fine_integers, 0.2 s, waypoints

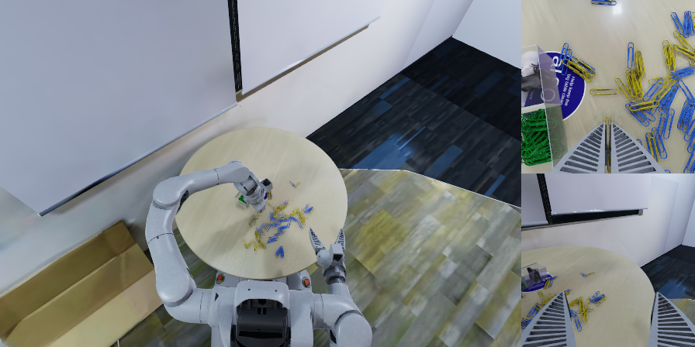R 363 -256 165, 94 1 -34, 0 -100 -1, 119. L 514 19 41, 16 -16 -97, -71 -70 0, 4. Camera -142 0 1317, 56 2 -83, 4 -100 0
36298,-25619,16495,-25582,69,-18049,11913,51448,1903,4148,28009,-11719,3256,402

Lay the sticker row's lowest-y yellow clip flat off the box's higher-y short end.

36298,-25619,16495,-25582,69,-18049,11913,50153,3309,4327,27452,-12793,3179,412
